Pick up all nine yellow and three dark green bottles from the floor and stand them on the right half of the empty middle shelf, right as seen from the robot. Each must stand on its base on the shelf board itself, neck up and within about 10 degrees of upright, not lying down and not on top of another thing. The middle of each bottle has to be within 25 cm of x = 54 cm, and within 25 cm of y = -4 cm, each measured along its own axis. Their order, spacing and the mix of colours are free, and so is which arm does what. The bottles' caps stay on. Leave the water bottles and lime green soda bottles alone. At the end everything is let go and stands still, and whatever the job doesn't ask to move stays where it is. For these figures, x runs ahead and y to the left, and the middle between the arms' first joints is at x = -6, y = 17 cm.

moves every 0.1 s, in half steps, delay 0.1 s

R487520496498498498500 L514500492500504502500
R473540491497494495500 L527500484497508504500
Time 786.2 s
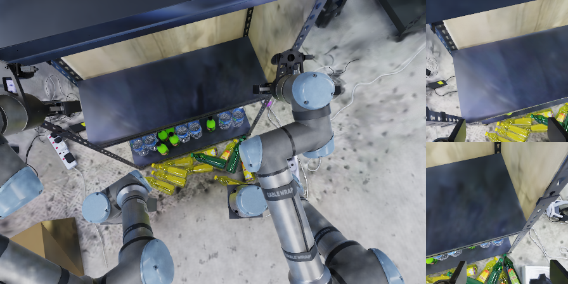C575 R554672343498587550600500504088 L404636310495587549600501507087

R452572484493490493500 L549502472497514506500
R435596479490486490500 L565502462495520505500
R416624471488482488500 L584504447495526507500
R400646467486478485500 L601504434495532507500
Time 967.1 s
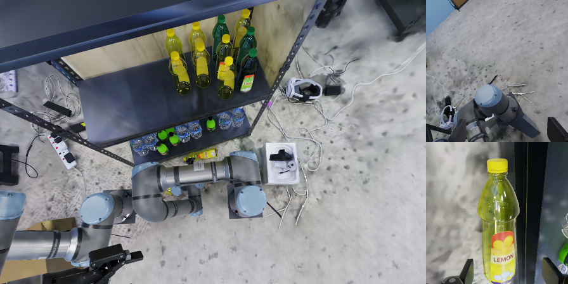C575 R473888315530572563485439577075 L464637210577564507470545416087

R506516501
R502508500
hold
hold
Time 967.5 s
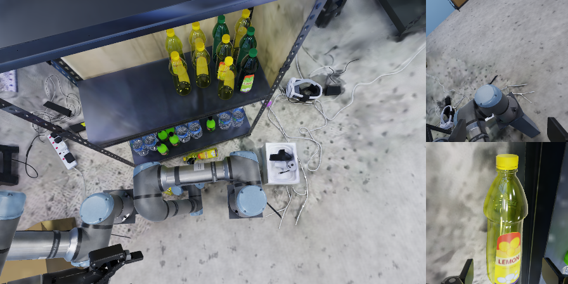C575 R474891315531572562483440578075 L464637210577564507470545416087

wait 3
R506512511
R512524522498500500500
R519534534496500497500
R524540541494502497500
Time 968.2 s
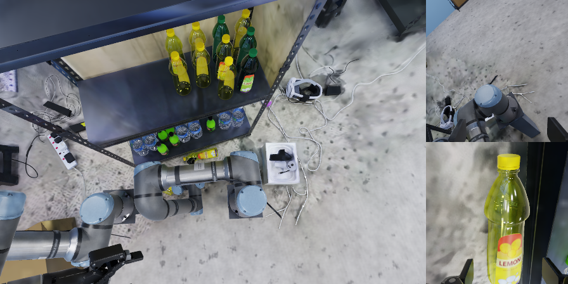C575 R475893316531572562483440578075 L464637210577564507470545416087

R523542543
R523544543494502499500
R524542541
R522542538
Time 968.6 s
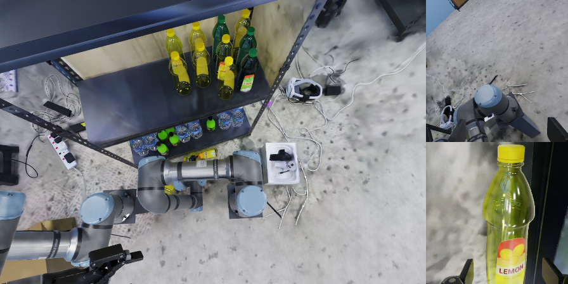C575 R477898321532573560483442580075 L464637210577564507470545416087

R520540536
R519538534
R517536531
R515534529
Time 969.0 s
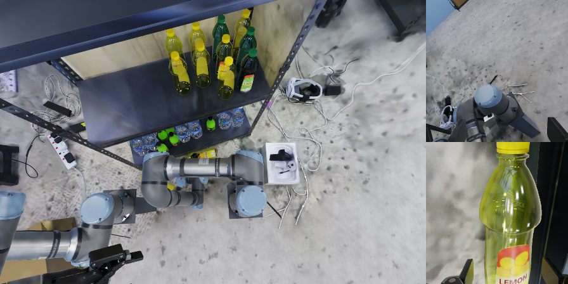C575 R480903326532574559483443580075 L464637210577564507470545416087

R514532527
R514530525
R512528522
R513526520
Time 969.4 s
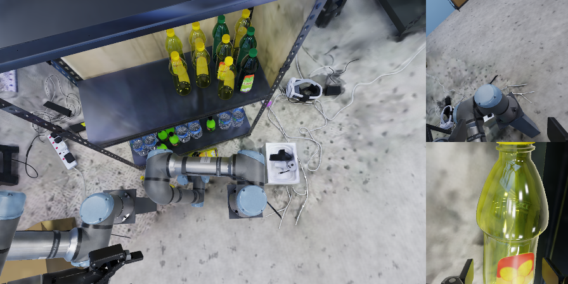C575 R482907329532574559483443580075 L464637210577564507470545416087

R511522518
R509520516
R508516514
R506514513
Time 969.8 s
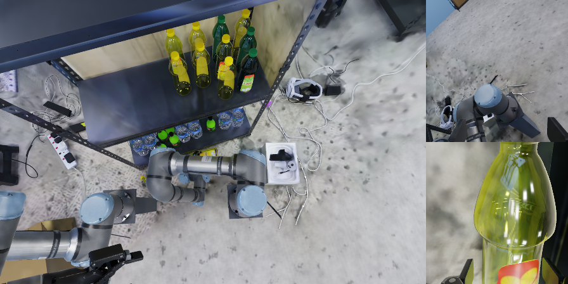C575 R483909331532574559483443580075 L464637210577564507470545416087

R504508511
R502504511
R501502508500500500460
R501500506500500500460
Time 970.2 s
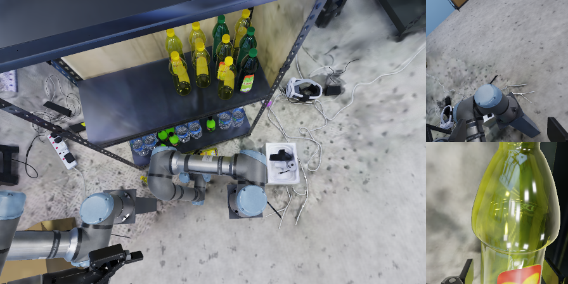C575 R483911332532574559483443580075 L464637210577564507470545416087

R501500504500500500460
hold
R503496496498500498460
R503496496498500498460
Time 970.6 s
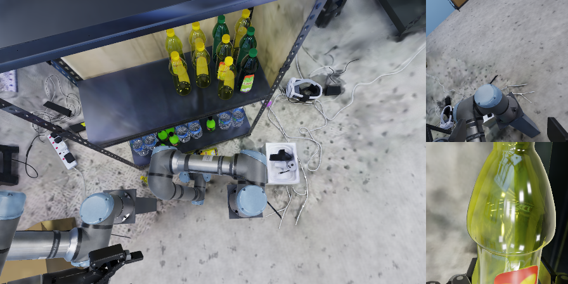C575 R483910333532574560483443580066 L464637210577564507470545416087

R503496496498500498460
R500496498
hold
hold
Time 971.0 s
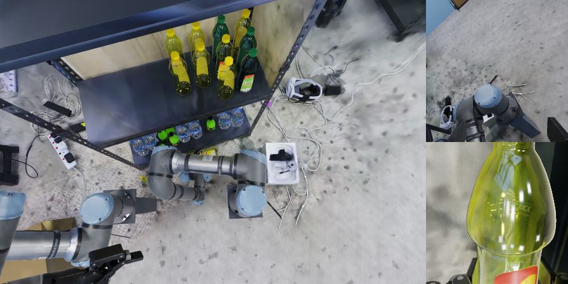C575 R484910333532574559483443581065 L464637210577564507470545416087

R498498502
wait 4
R502484490
R503470480
R506444463
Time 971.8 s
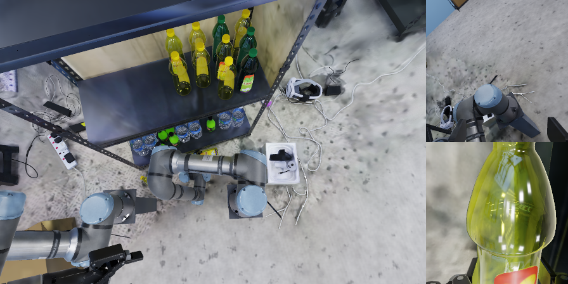C575 R484909333533574559483443581065 L464637210577564507470545416087

R509426445
R509394437503504505490
R508368430507508507490
R503336434512514514490
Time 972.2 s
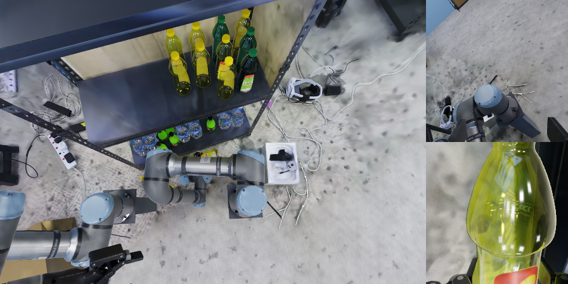C575 R485901327532574559483443580065 L464637210577564507470545416087

R501312437517520521490
R497294445522526526490
R496282453525530531490
R493276460527534533490
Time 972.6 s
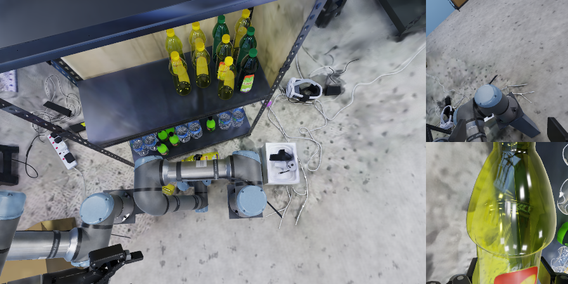C575 R484880320531572562494437577065 L464637210577564507470545416087

R492272466528536535490
R493270472530536538490
R492270474530538540490
R494270479531536542490
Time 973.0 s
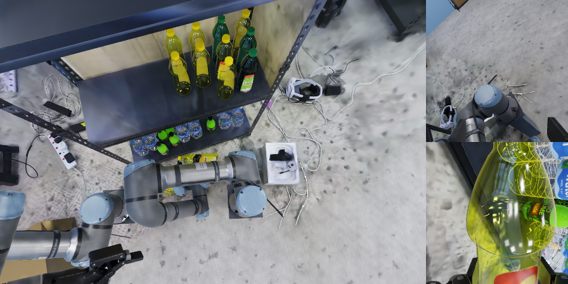C575 R482852315530569565515429569065 L464637210577564507470545416087

R495270481531536542490
R496274485531536544490
R498280487531534544490
R501286492529534544490
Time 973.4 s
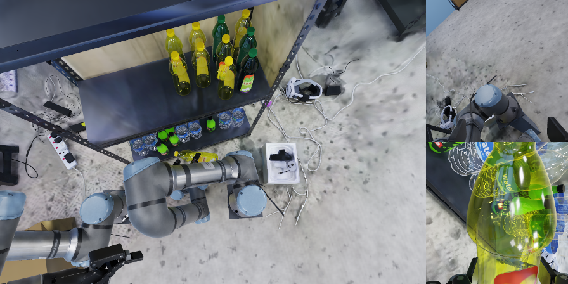C575 R481825313528566570537425555065 L464637210577564507470545416087

R503294492529532544490
R505300495529530544490
R507304497527528543490
R508304499527528543490
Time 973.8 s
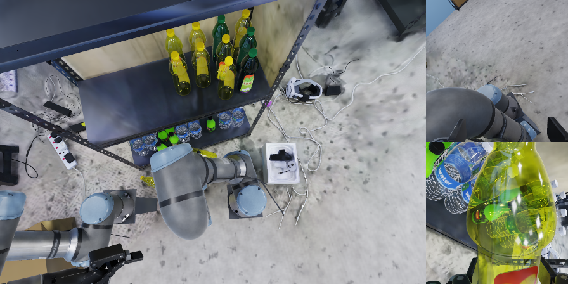C575 R480799312526562574557428540065 L464637210577564507470545416087

R510302502527526545490
R513296504528526547490
R515288507530526552490
R518282511529526554490
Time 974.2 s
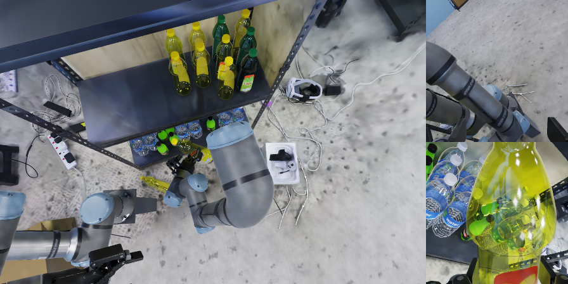C575 R481776312524558578574437524065 L464637210577564507470545416087

R522276514529526558490
R527274523528526560490
R530272527528524560490
R534272540528524562490
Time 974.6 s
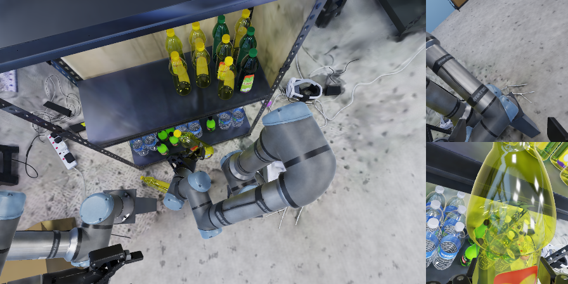C575 R483749314519553583588454509065 L464637210577564507470545416087

R536274551528522562490
R538284573526522561490
R541294594526520559490
R540334622522518550490
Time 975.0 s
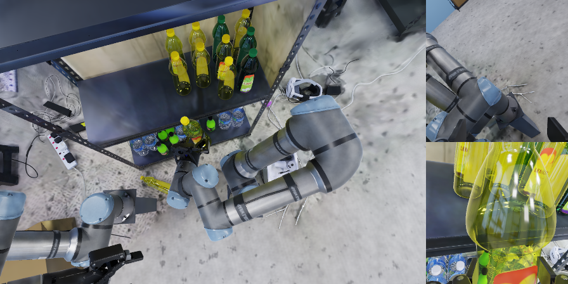C575 R487722319514548587597478496065 L464637210577564507470545416087

R538370645517514542490
R531416637511510528490
R525450626507508517490
R523474603505504509490
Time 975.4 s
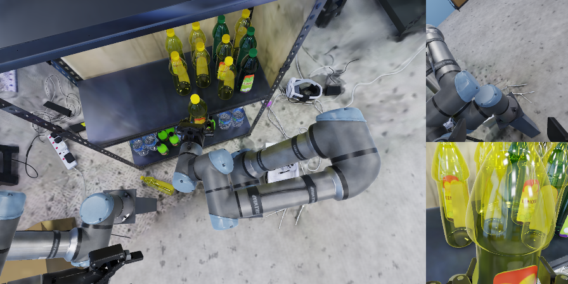C575 R490706335511544589599497489065 L464637210577564507470545416087

R518490582
R513498557
R508500536
R505500519
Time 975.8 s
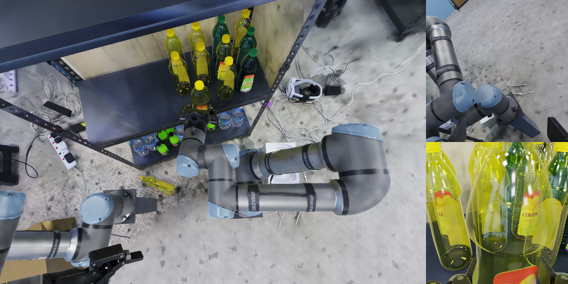C575 R492704345511543590599500488065 L464637210577564507470545416087

R503500509
R501500504
hold
hold
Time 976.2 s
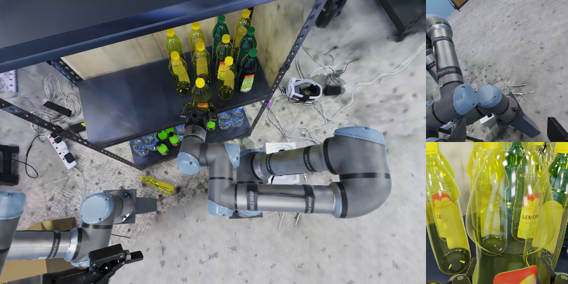C575 R493704347511543590599500488065 L464637210577564507470545416087

hold
hold
hold
R501502506
R502502514
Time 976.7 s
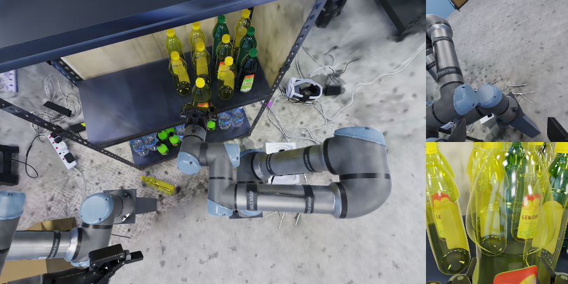C575 R493704347511543590599500488065 L464637210577564507470545416087

R502504525498500500490
R504506533
R506506538496500501490
R507506542
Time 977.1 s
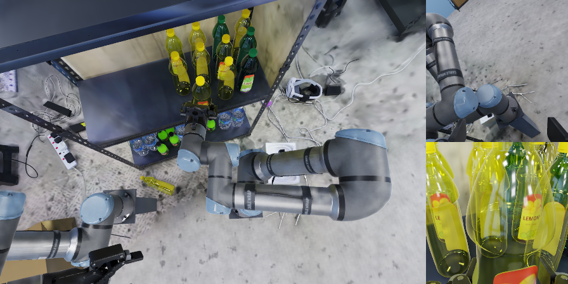C575 R493704350511543590599499488065 L464637210577564507470545416087

R509506544
R508506546
R508508546
R508508546
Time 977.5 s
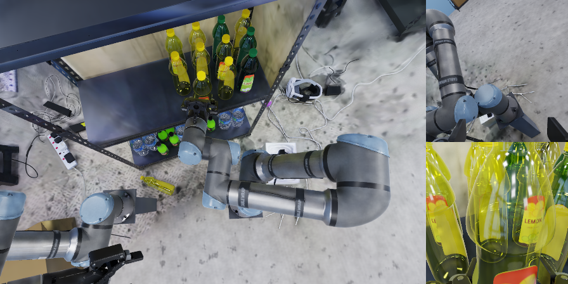C575 R494705355511544589599500488065 L464637210577564507470545416087

R509510544
R507510544
R507512540
R506512538
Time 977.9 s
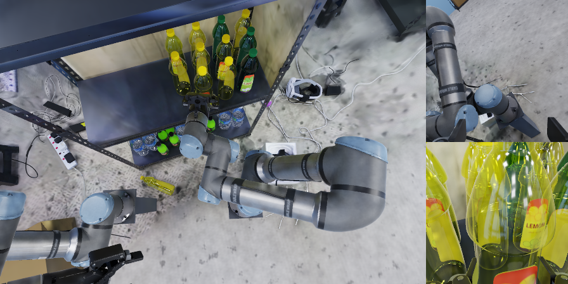C575 R495706360511545589599500488065 L464637210577564507470545416087

R506514536
R504514533
R505516529
R504516527
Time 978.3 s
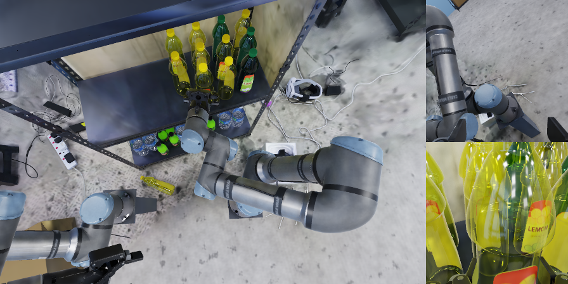C575 R495708364511544589599500488065 L464637210577564507470545416087

R502516523
R503516519
R502516513
R503516509
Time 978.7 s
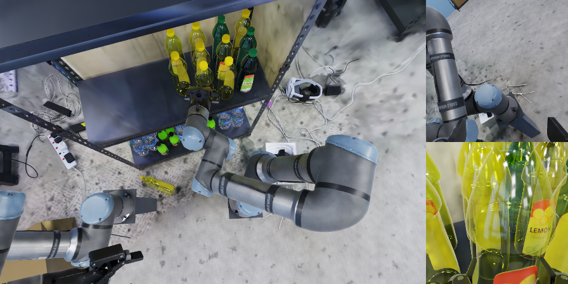C575 R495710367511544589599500488065 L464637210577564507470545416087

R501512504498500500515
R502508502498500500515
R502504500498500500515
R502502500500500500515
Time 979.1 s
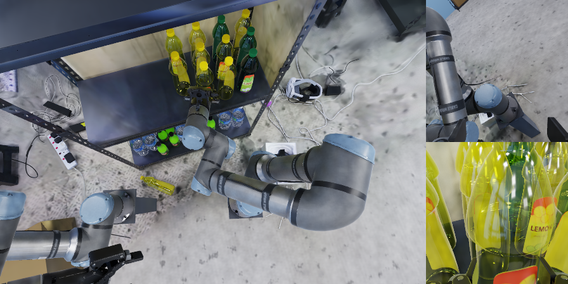C575 R496711368511545589599500487066 L464637210577564507470545416087

R500500500500500500512
hold
hold
hold
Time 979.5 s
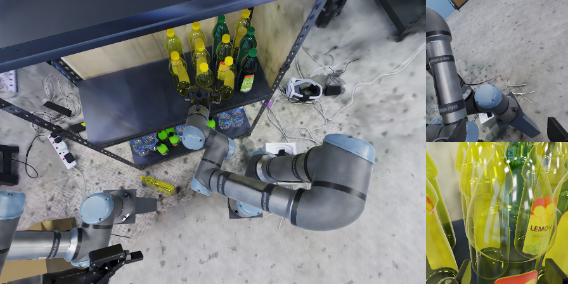C575 R496711368512545589599499487080 L464637210577564507470545416087

R497502481
R495504461
R492500438
R491498421
R484500402498498500500
